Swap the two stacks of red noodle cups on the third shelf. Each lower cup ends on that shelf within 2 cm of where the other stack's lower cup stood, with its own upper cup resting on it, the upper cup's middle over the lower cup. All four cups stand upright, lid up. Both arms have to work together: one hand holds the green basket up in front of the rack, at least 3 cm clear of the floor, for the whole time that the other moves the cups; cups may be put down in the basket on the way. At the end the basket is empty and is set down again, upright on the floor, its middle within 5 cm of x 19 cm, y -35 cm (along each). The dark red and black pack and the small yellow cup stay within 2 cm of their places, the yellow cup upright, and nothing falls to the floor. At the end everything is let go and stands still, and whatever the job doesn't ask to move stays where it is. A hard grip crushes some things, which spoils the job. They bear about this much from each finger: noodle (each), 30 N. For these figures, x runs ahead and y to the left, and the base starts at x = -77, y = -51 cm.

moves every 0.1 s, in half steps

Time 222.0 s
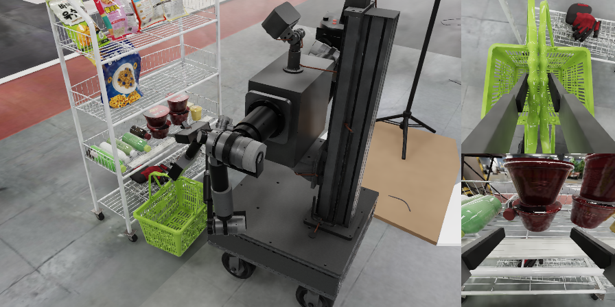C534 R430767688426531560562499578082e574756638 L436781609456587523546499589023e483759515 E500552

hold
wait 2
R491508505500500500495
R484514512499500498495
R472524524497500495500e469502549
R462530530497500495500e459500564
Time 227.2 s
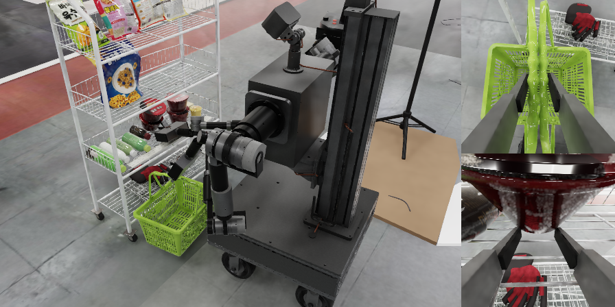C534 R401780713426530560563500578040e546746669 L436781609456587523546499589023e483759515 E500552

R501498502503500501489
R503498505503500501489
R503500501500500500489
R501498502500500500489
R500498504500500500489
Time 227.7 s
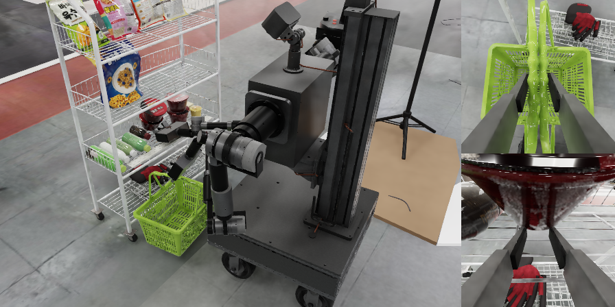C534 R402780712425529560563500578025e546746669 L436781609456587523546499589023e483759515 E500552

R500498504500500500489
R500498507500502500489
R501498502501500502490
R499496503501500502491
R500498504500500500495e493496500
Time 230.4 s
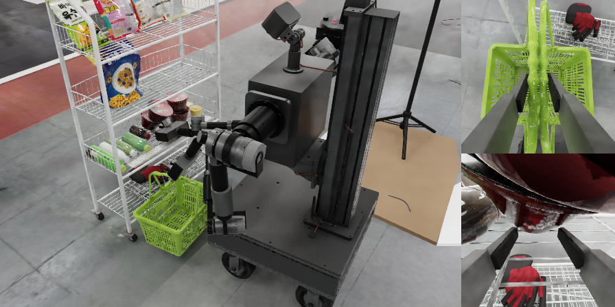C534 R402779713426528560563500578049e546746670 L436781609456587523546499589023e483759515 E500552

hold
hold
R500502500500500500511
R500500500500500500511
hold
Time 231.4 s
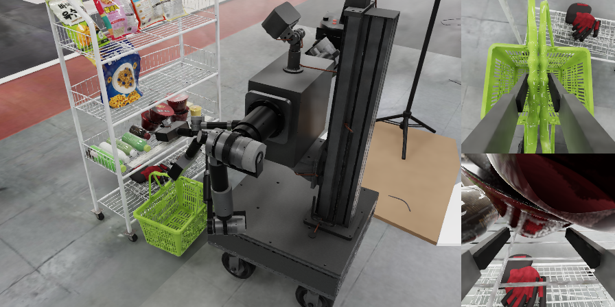C534 R402779713426528561563500578070e546746670 L436781609456587523546499589023e483759515 E500552

hold
hold
hold
hold
R500500500500500500511
R500500500500500500511
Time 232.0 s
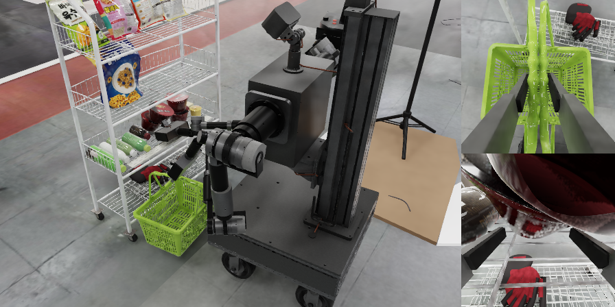C534 R402779713426528561563500578081e546746670 L436781609456587523546499589023e483759515 E500552

hold
hold
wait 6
R497500499500498500500
R494500501501496502500
R495500503502494503500
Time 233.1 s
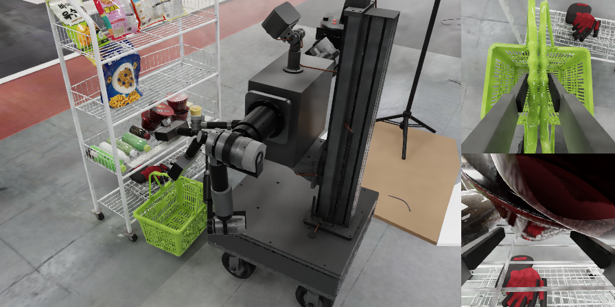C534 R401779713424527559561500579082e546746670 L436781609456587523546499589023e483759515 E500552

R495500503502494503500
R495500503502496503500
R494500501502496503500
R494500501502494503500
R492500502502494503500
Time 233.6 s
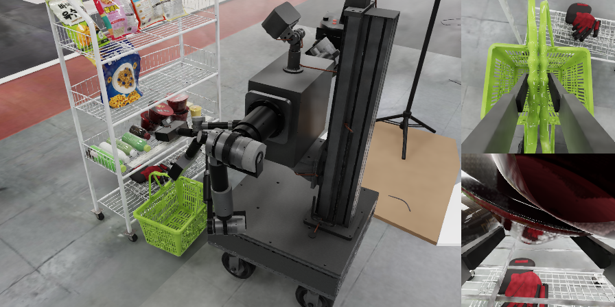C534 R399779714420523556558501582082e547746673 L436781609456587523546499589023e483759515 E500552

R492500502502496503500
R494498501502496503500
R496498500
hold
hold
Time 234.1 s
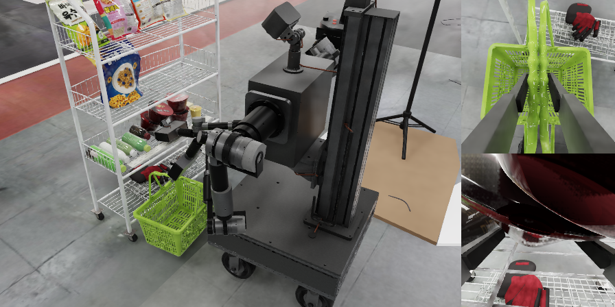C534 R398779714419521554556501583082e547746673 L436781609456587523546499589023e483759515 E500552

hold
R500498500502502499500
R501496502503506498500
R501494502503508498500
R503494501503510498500
R503494501504510500500
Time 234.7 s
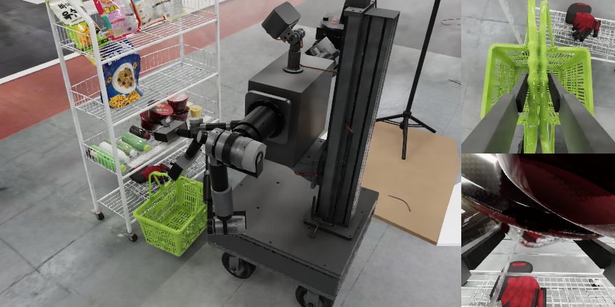C534 R399778714422521559560498580082e545745671 L436781609456587523546499589023e483759515 E500552

R500494500506508499500
R500494500505508497500
R500492500503510498500
R503494498501506495500
R505496497500502488500
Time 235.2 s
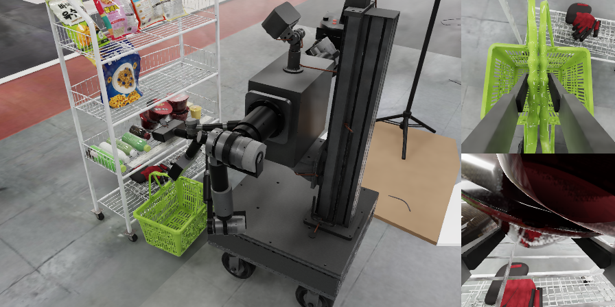C534 R399776715428522566566492575082e541743669 L436781609456587523546499589023e483759515 E500552

R507500500499502491500e502502511
R507500500498500492500e503500512
R505498501499500487500
R505500501499502491500
R507500500499502491500
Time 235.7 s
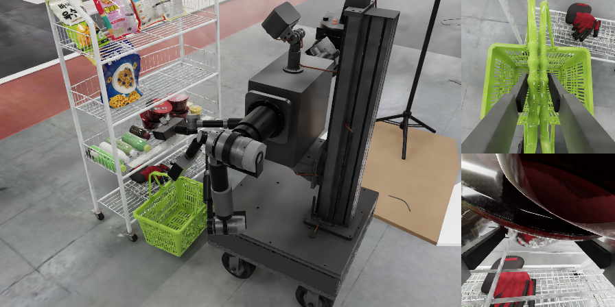C534 R401776715431530566566487574082e542743670 L436781609456587523546499589023e483759515 E500552

R507500500497502488500
R504500500498500492500
R506500499499500491500
R509500499499502487500e493494511
R504500500497502490500e492494514
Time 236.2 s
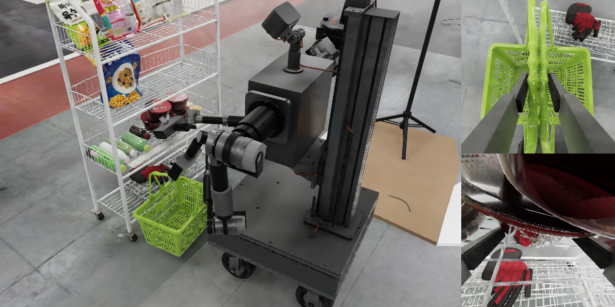C534 R403776714435538566565483574082e541742670 L436781609456587523546499589023e483759515 E500552

R503496501499500491500
R507498500500500488500
R504498500499502491500
hold
hold
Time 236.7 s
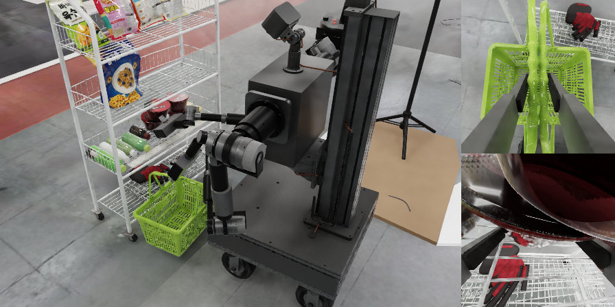C534 R404776715438543566564478574082e539741671 L436781609456587523546499589023e483759515 E500552

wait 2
R503502498497500495500
R504502495493502492500
R502500496495502496500
R504500495494502494500
R506502494492502491500
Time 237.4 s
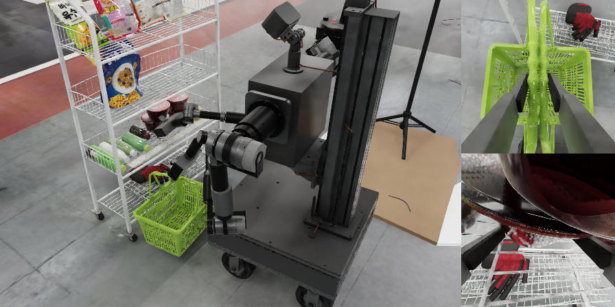C534 R405777714442549565564479574082e538740670 L436781609456587523546499589023e483759515 E500552

R501500495494500494500
R502502496494502494500e492492514
R506504494493502492500e488490514
R501496497497500495500
R500502500
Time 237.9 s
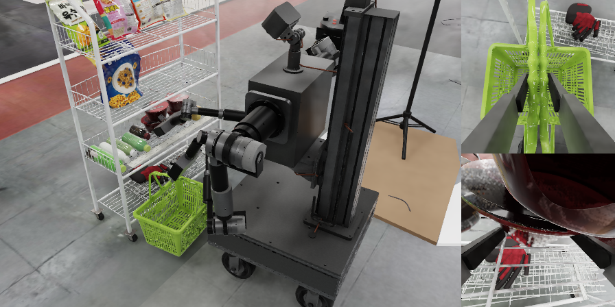C534 R406777713445555563564479574082e536738671 L436781609456587523546499589023e483759515 E500552

R501506497
R501506497
R501506497
R501508497500498500500
R501508497e504502514
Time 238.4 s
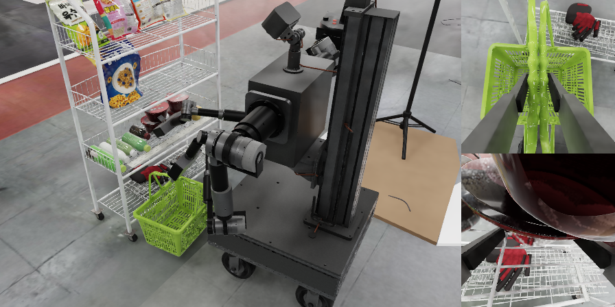C534 R405778712444554563564480574082e536739672 L436781609456587523546499589023e483759515 E500552

R501508497e502500515
R500506500501500502500
R502506499
R503506498494498506500
R501506495491498512500
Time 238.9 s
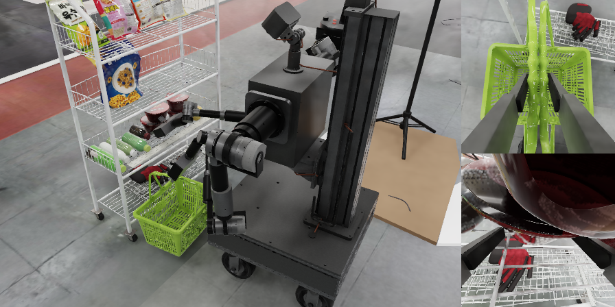C534 R405778712441552562564483575082e538739674 L436781609456587523546499589023e483759515 E500552

R503508498491498512500
R505508497489498513500
R506508499489498513500
R504510500489498513500e524514516
R506508499495498508500
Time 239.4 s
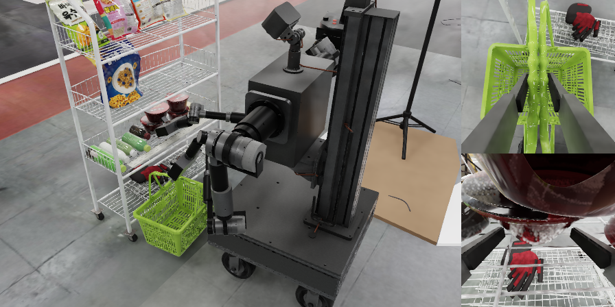C534 R405779712433548556564499577082e545744676 L436781609456587523546499589023e483759515 E500552

R508502498
R507502496
R506502494500498500500
R506500494
R503502498
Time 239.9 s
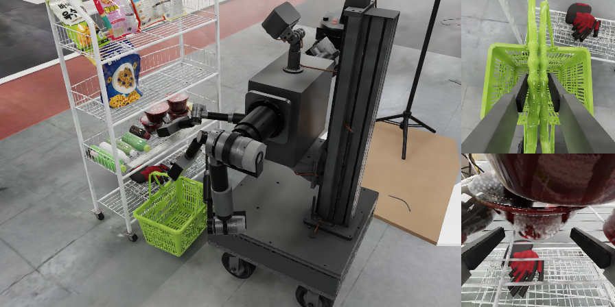C534 R406778710431547555563500578082e547746677 L436781609456587523546499589023e483759515 E500552

hold
hold
hold
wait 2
R508494498505500504500
R515488493507500508500
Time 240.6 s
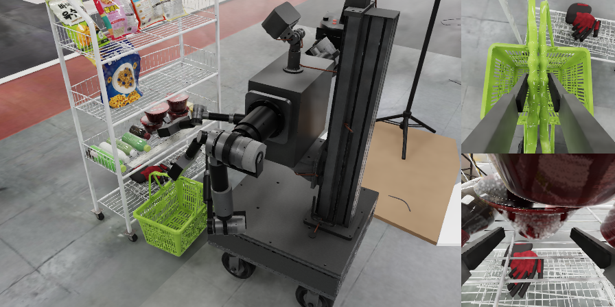C534 R407778710430545556563499578082e549747676 L436781609456587523546499589023e483759515 E500552

R524478486511498514500
R532466483514498520500
R528460492516500519500
R517448501516500519500
R509456507514500515500
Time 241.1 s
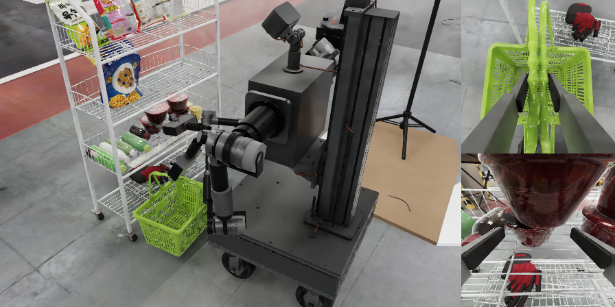C534 R413766708424524561562500578082e558752676 L436781609456587523546499589022e483759515 E500552

R503466510510500513500
R492480514505500509500
R482496520
R482498513
R484498505
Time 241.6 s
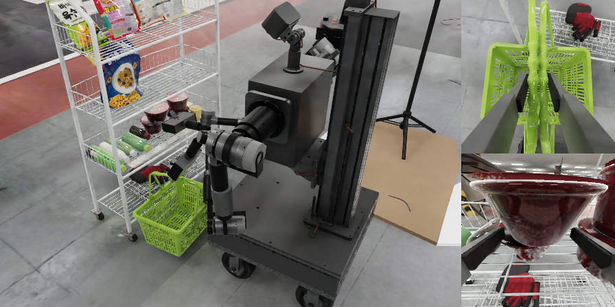C534 R410763712423518562562499578082e557751678 L436781609456587523546499589022e483759515 E500552

R484500500
R485500498
R484500496
R484500496
R485498498
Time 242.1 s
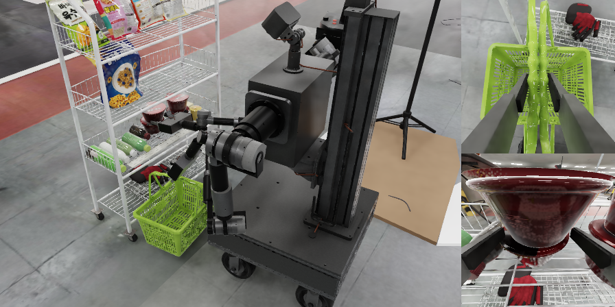C534 R406763711423518562563500578082e553749677 L436781609456587523546499589022e483759515 E500552

R487498498
R492500498
hold
hold
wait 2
R511500491
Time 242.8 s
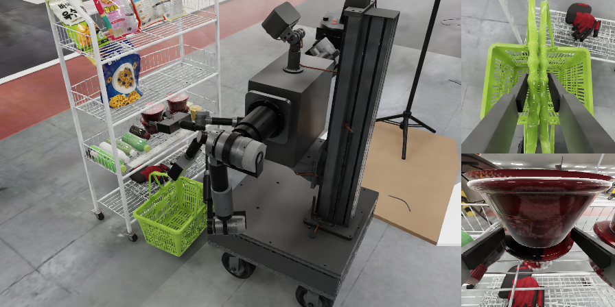C534 R405763711423518562563500578082e551748677 L436781609456587523546499589022e483759515 E500552

R521504485
R528514481497500495500
R530520477495500491500
R517540485490500487500
R507558496485500483500
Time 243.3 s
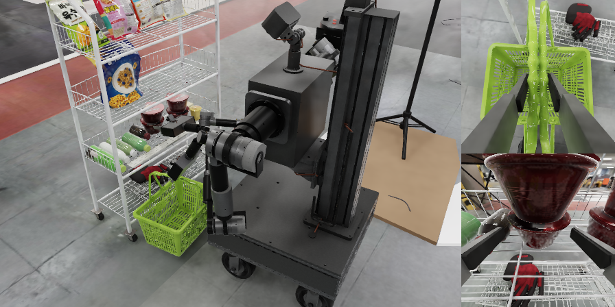C534 R410769706425527560562499578082e555751675 L436781609456587523546499589022e483759515 E500552

R499552503489502486500
R494546506492502491500
R487534510495500496500
R482524516
R478514518501500502500
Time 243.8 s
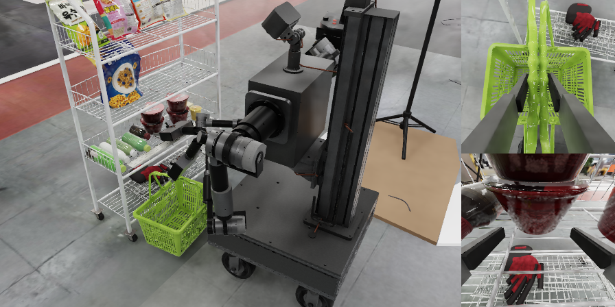C534 R408779709427535559563500578082e552749675 L436781609456587523546499589022e483759515 E500552

R480510517
R483508515504500502500
R482504513
R490502506
hold
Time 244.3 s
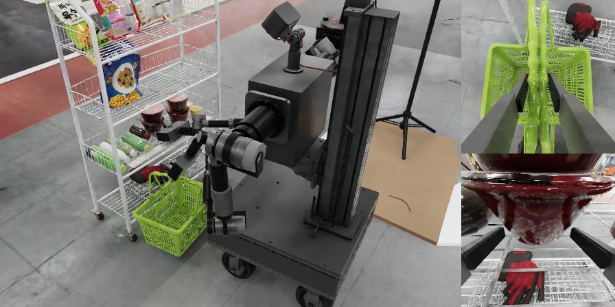C534 R404780712427533560563499578082e548746675 L436781609456587523546499589022e483759515 E500552

hold
hold
R498502501
R497504502
R495504503496500498500
R493504504
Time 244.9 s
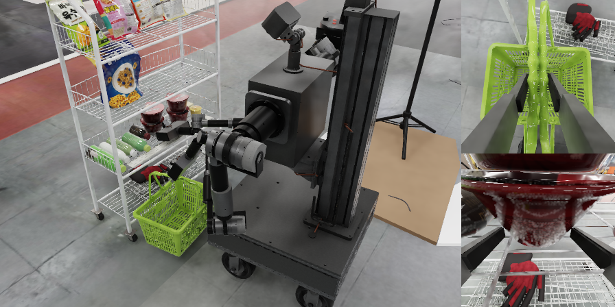C534 R403780712427533559563499578082e547746675 L436781609456587523546499589022e483759515 E500552

R494502506499500498500
R495502503
R493500504
R496498505504500502500
R496496505506500506500
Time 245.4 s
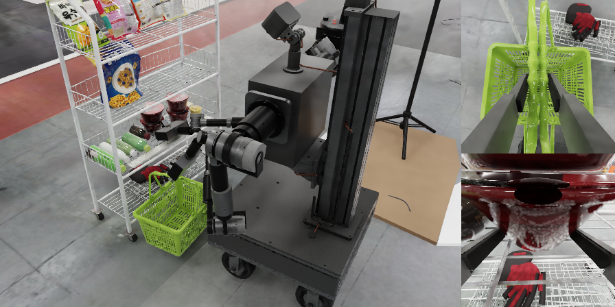C534 R402780713427533559563500578082e546745675 L436781609456587523546499589022e483759515 E500552

R496498505506500506500
R496498505
R495496503
R495496503502500503500
R494496506
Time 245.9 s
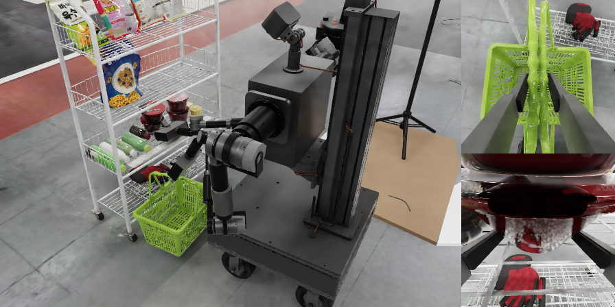C534 R401780714426529560563500578082e545745675 L436781609456587523546499589022e483759515 E500552

R496498505
R497496502
R495496503502500503500
R493496504
R495496503
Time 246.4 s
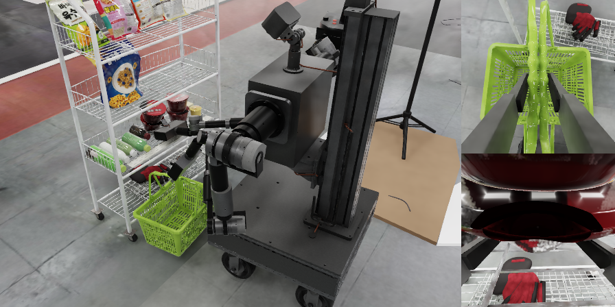C534 R400779716425527561563500578082e544744676 L436781609456587523546499589022e483759515 E500552

R498496504
R498498504502500503500
R495498503
R493496504503500501500
R493494504e493494511
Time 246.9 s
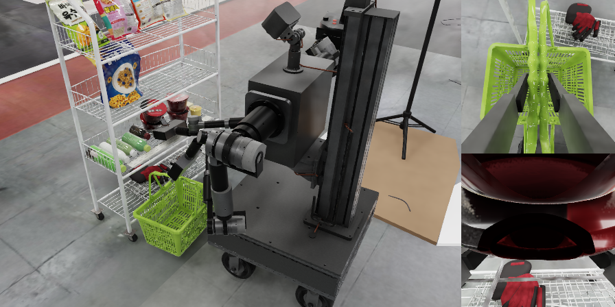C534 R399778717425525561563499578082e543743676 L436781609456587523546499589022e483759515 E500552

R497498502e497496511
R497496499
hold
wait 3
R501502502501500502495
R501502502501500502495
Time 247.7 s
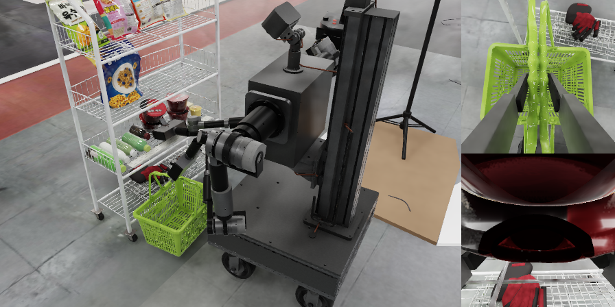C534 R398778716425524561563500578081e542743677 L436781609456587523546499589022e483759515 E500552

hold
hold
hold
R500500500500500500508
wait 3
R500500500
R500498500501500502500
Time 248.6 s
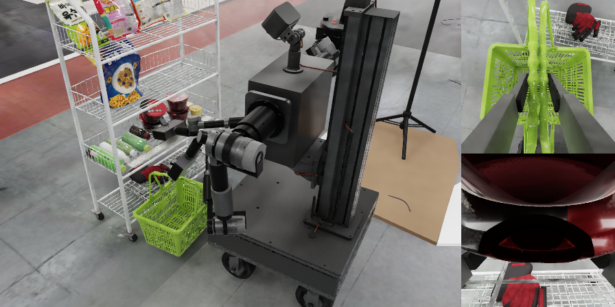C534 R398778716424524561563500578080e542743677 L436781609456587523546499589022e483759515 E500552

R500494500503500505500
R501492497504500507500
R502494496506500506500
R502494496506500506500
R506494494503500505500
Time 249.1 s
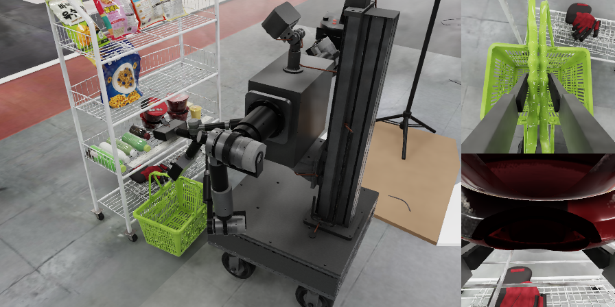C534 R399775716423517562563500578080e543743677 L436781609456587523546499589022e483759515 E500552

R508494493502500503500
R506496494
R504498495501500502500
hold
hold
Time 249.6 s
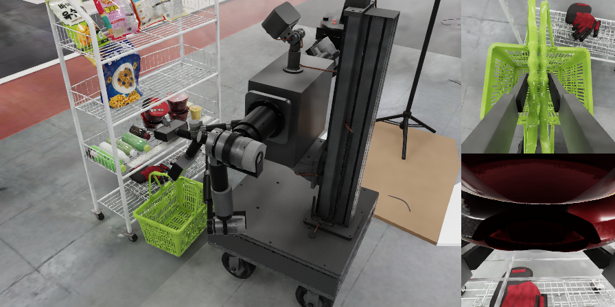C534 R400774715423514562563500578080e544744677 L436781609456587523546499589022e483759515 E500552

hold
hold
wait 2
R507498496
R512494493
R524486486
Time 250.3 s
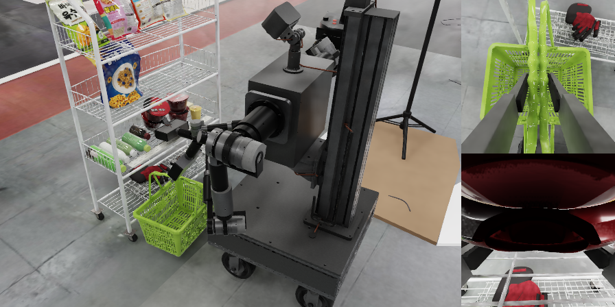C534 R401772713423514562563500578080e547746677 L436781609456587523546499589022e483759515 E500552

R533482478
R543484474
R547484474
R562488467500504500500
R573492463
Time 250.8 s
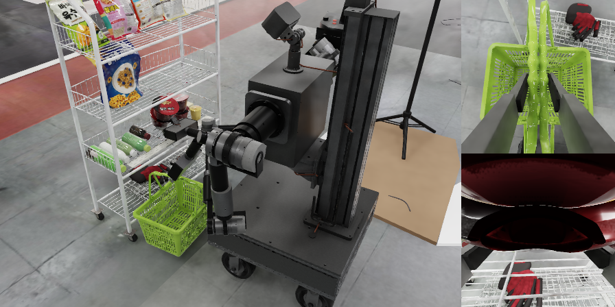C534 R413768707424514563564500577080e558752676 L436781609456587523546499589022e483759515 E500552

R577494458500504500500
R580494459500506500500
R580494459500506500500
R582496458499506498500
R581494456499506498500
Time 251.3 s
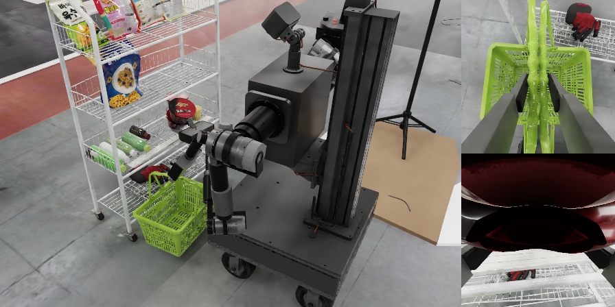C534 R437764695428514568569500573080e576759670 L436781609456587523546499589022e483759515 E500552

R579492457
R577492458500504500500
R577488461500506500500
R564476466500504500500
R551464472500504500500
